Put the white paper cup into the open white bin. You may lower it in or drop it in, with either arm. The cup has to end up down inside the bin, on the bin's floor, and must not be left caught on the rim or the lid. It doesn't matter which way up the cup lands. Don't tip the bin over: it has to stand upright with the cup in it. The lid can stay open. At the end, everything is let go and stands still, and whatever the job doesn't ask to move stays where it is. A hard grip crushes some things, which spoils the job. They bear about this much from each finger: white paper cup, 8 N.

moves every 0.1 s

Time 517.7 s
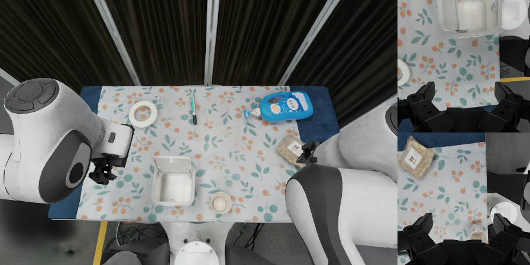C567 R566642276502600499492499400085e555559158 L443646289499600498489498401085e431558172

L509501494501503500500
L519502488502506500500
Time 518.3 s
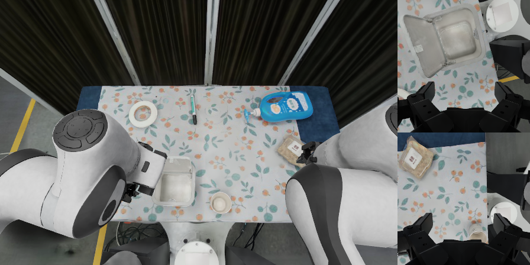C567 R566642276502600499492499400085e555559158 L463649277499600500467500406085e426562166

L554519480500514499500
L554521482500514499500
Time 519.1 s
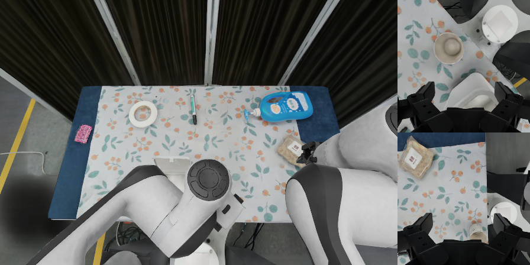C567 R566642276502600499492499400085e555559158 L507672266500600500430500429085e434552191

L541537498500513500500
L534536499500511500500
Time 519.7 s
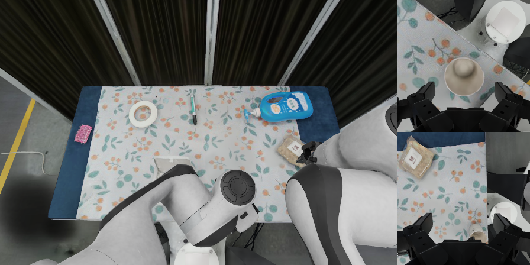C567 R566642276502600499492499400085e555559158 L519688265500600500419500442085e447551210

L501499501
hold
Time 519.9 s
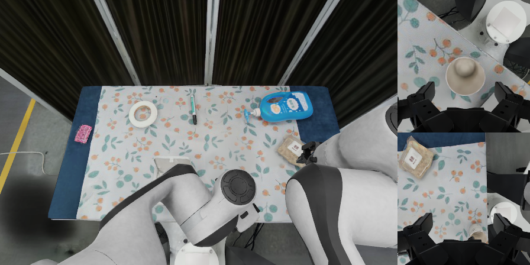C567 R566642276502600499492499400085e555559158 L519687265500600500419500442085e447551210

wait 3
L500511500
L500523499
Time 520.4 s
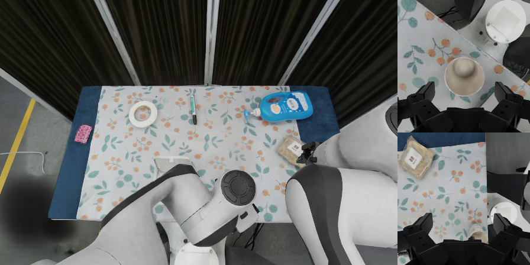C567 R566642276502600499492499400085e555559158 L519690265499600500419500442085e448552212

L501532499
L501528501
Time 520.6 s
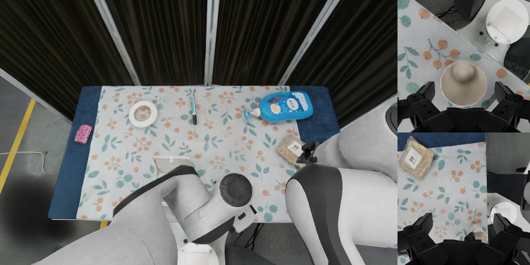C567 R566642276502600499492499400085e555559158 L519696264500600499419499442085e451553218

L501520502
L501515501
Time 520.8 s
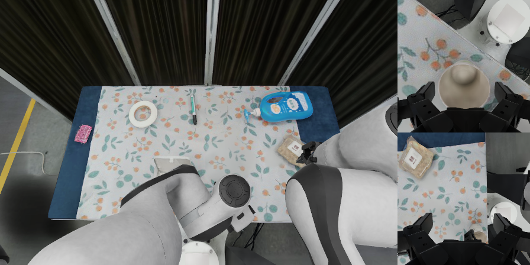C567 R566642276502600499492499400085e555559158 L519700265500600500419500442085e453554222

L501513501
L501511501
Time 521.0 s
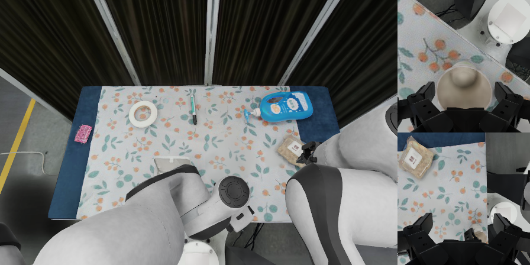C567 R566642276502600499492499400085e555559158 L519703265500600500419500442085e454555225

L501509501
L501508500
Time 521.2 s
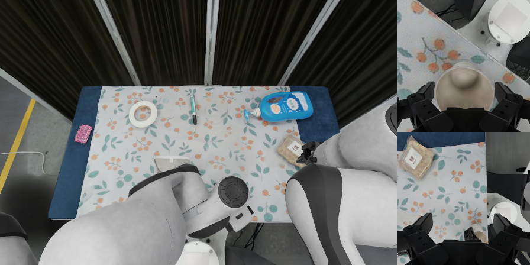C567 R566642276502600499492499400085e555559158 L519704265500600500419500442085e455555227

L501508500
L501508501
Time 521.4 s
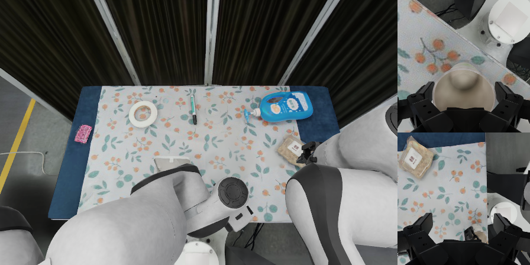C567 R566642276502600499492499400085e555559158 L519706265500600500419500442085e455556228

L501506501
L501504501500500500481
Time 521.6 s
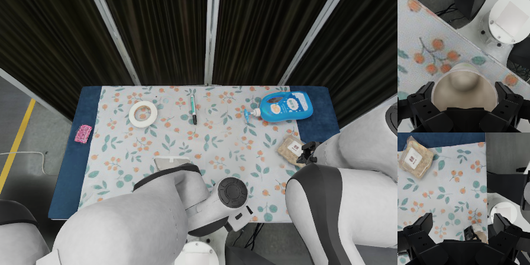C567 R566642276502600499492499400085e555559158 L519707265500600500419500442084e456557229

L501503500501500500481
L501502500500500500484
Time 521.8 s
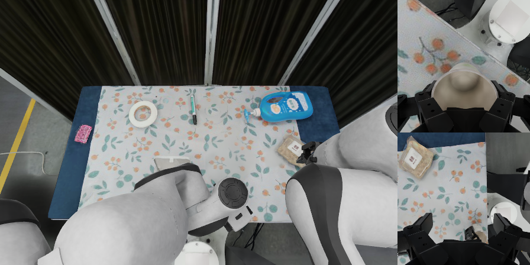C567 R566642276502600499492499400085e555559158 L519707265500600500419500442069e456557230

L501501500500500500494
hold
